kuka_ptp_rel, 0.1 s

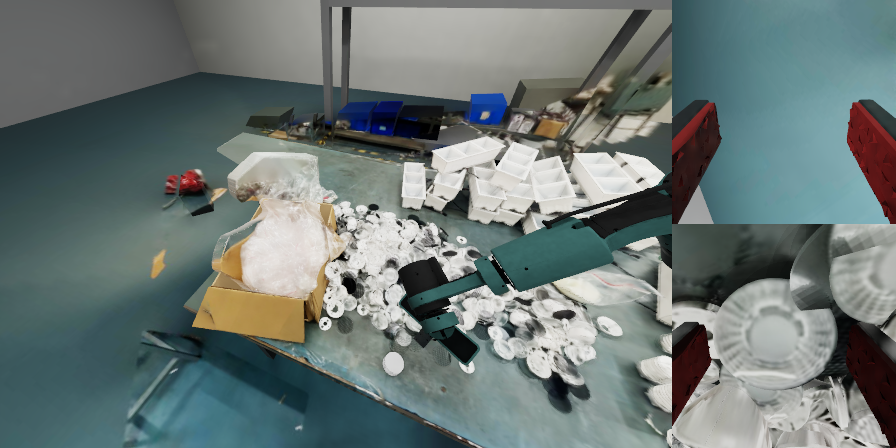R joints 26 89 138 88 -116 71 -28, 590 -248 26, 30 -35 -89, 76 65 0, 51. L joints -94 1 54 -136 -54 122 -47, 504 724 289, 7 73 -68, 25 -67 -70, 46. Base. Camera 390 -1 600, 70 0 -72, 0 -100 0

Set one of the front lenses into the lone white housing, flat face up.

R: PTP_REL {A1 -0.10, A2 -0.01, A3 -0.06, A4 -0.09, A5 -0.08, A6 -0.07, A7 0.00}
R: GRIP(51.1)
L: GRIP(44.5)
